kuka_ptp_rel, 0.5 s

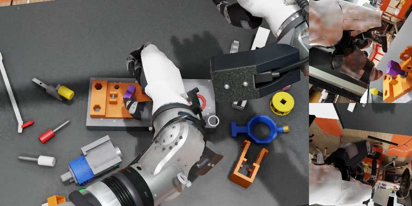R joints -53 -46 27 7 -36 10 24, 467 -97 255, 48 27 -84, 79 27 54, 14, tips 10 90 181, 0 119 180, -11 82 116, -28 85 117, -46 87 119. L joints -63 7 -74 34 78 36 -50, 410 27 90, 35 55 -76, -85 53 -1, 44, tips 6 -72 186, -4 -134 182, -16 -83 118, -33 -83 117, -51 -87 118. Camera 94 36 769, 39 -5 -92, -14 -99 0

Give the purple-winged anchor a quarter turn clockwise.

R: GRIP(19.3)
L: PTP_REL {A1 1.46, A2 -1.82, A3 0.34, A4 5.61, A5 -1.16, A6 -0.29, A7 5.24}
L: GRIP(42.5)
